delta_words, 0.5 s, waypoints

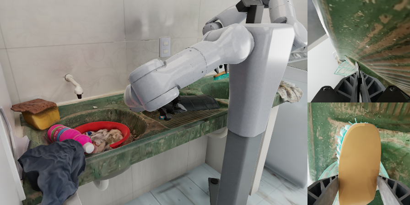R 399 291 1173, 29 95 -9, -65 27 71, 47. L 146 393 879, 85 37 36, -51 75 43, 3. Camera 454, 0 38 93, 100 0 0

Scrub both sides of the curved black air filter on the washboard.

R left 95 down 16 near 42 tipaway 0 close 34 L right 1 down 31 near 2 tipnear 7 cw 16 tipleft 4 close 3
